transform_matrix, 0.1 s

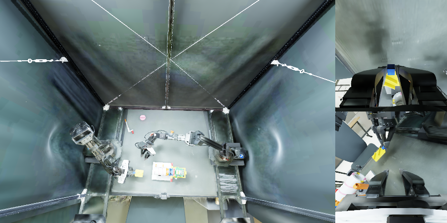R -45 173 78, -73 48 -49, 68 61 -41, 32. L -160 243 83, -2 -41 -91, 99 -11 3, 13. Camera -196 16 1252, 43 -2 -90, 1 -100 3
right matrix: -0.106 0.677 -0.728 -0.045 0.631 0.612 0.477 0.173 0.769 -0.409 -0.492 0.078; gripper: 0.032
left matrix: 0.116 0.993 -0.021 -0.160 0.904 -0.114 -0.411 0.243 -0.411 0.029 -0.911 0.083; gripper: 0.013

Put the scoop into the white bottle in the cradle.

right matrix: -0.107 0.677 -0.728 -0.045 0.630 0.613 0.478 0.173 0.770 -0.407 -0.492 0.078
left matrix: 0.062 0.998 -0.015 -0.150 0.908 -0.063 -0.414 0.213 -0.414 0.012 -0.910 0.094; gripper: 0.000
